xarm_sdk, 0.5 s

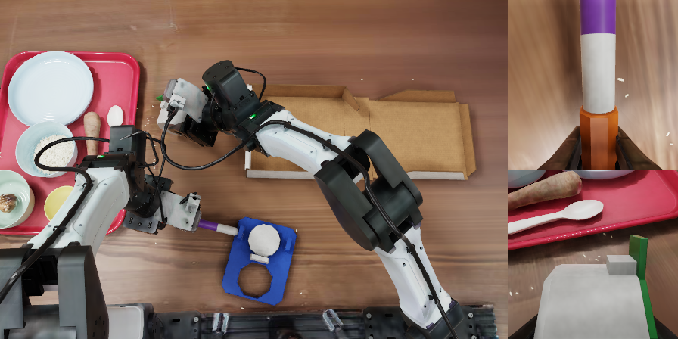R 411 194 67, 24 78 -58, 96 -29 0, 49. L 218 219 39, -6 -20 -98, -96 27 0, 18. Camera 45 44 905, 29 0 -96, -2 -100 -1
right.set_servo_cartesian([410.9, 193.5, 67.4, -179.7, -54.9, 72.8])
right.set_gripper_position(444)
left.set_servo_cartesian([218.4, 218.8, 38.9, 179.8, -12.3, -105.4])
left.set_gripper_position(165)

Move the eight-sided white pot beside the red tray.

right.set_servo_cartesian([411.4, 193.0, 43.3, -179.7, -54.8, 72.5])
right.set_gripper_position(380)
left.set_servo_cartesian([214.6, 206.3, 39.8, 179.9, -12.3, -105.1])
left.set_gripper_position(0)
